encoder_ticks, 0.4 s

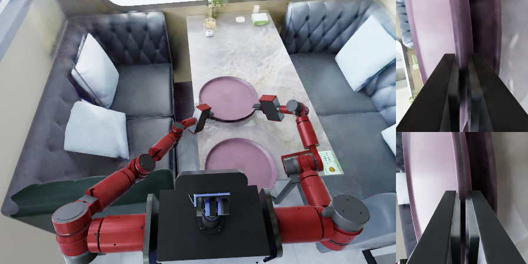R joints 164 -86 71 27 60 -57 -147, 695 -323 343, 59 60 -54, -29 -46 -84, 2. L joints -145 -118 -129 7 -25 -16 -3, 657 -57 340, 63 -61 -48, -35 33 -88, 4. Camera -151 31 1366, 56 -1 -83, -5 -100 -2
3909,1071,2857,2360,2735,1397,381,2,401,711,578,2127,1769,1861,2016,4

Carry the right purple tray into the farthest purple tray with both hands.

3907,1071,2860,2356,2736,1401,383,0,409,700,487,2122,1813,1876,2070,0
